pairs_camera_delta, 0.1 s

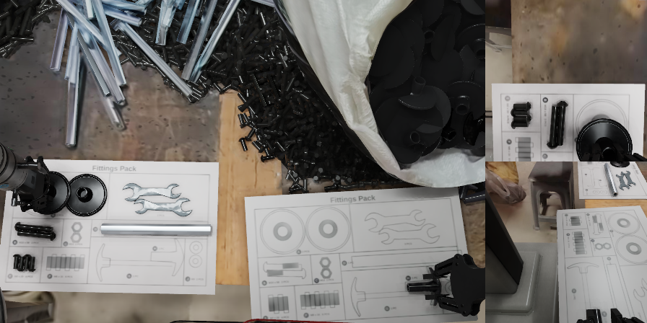R 298 195 933, -57 22 79, -5 -97 23, 24. L -330 49 1007, 6 24 97, 2 -97 24, 19. Camera 1034, 0 -24 -97

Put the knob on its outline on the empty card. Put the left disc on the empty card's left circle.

R: position x=+0 y=+0 z=+0 rotation rx=+0.0 ry=+0.0 rz=+0.1 grip=-1 | L: position x=+11 y=-6 z=-28 rotation rx=+0.2 ry=-0.2 rz=+0.0 grip=-19
